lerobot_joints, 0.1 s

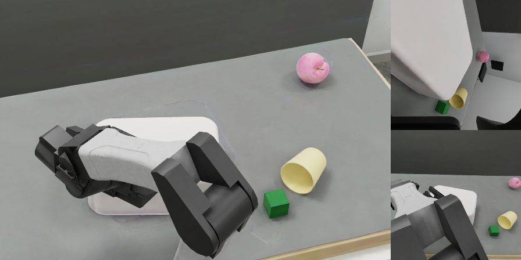R joints 13 76 50 -53 57 -15, 221 -102 161, 29 -80 -53, 21 -48 85, 66. Camera -399 288 971, 58 -43 -70, -60 -80 0
{"j1.pos": 13.2, "j2.pos": 76.1, "j3.pos": 50.5, "j4.pos": -53.2, "j5.pos": 57.4, "j6.pos": -15.1, "grip.pos": 90}

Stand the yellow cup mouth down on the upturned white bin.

{"j1.pos": 1.8, "j2.pos": 80.8, "j3.pos": 63.1, "j4.pos": -56.3, "j5.pos": 46.3, "j6.pos": -14.8, "grip.pos": 92}
